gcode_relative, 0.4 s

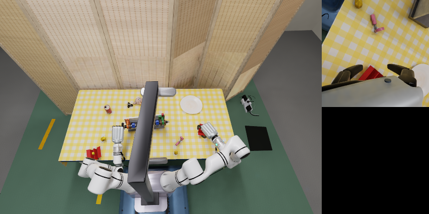R 339 -368 193, 19 32 -93, 86 41 32, 48, tips -7 66 135, -6 134 142, -14 89 85, -32 88 81, -51 93 79. L 404 203 198, 76 -21 -61, 61 -6 79, 33, tips 13 68 134, 16 124 141, 20 86 84, 37 87 77, 56 94 73. Camera -163 -44 1365, 53 -3 -85, -5 -100 1

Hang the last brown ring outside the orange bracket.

T1 G91 G1 X0.0 Y0.0 Z0.0 A0.0 B0.0 C0.0 S52.2
T2 G91 G1 X1.0 Y-10.6 Z0.2 A0.0 B0.0 C0.0 S0.0
